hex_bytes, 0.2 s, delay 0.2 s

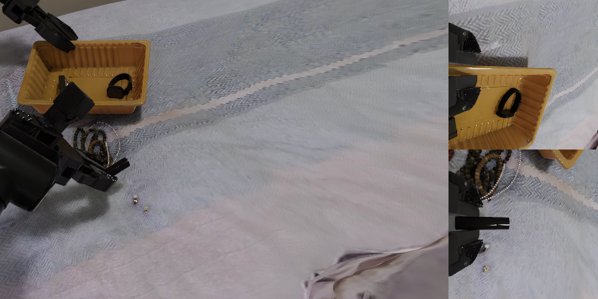R -234 742 598, 40 82 41, 67 5 -74, 18. L -373 708 978, 71 69 -14, 5 -26 -96, 14. Camera 818, 0 75 67, 100 0 0

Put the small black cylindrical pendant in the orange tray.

8CD6D07EC88C7F870BFFF800800800800800800F7A
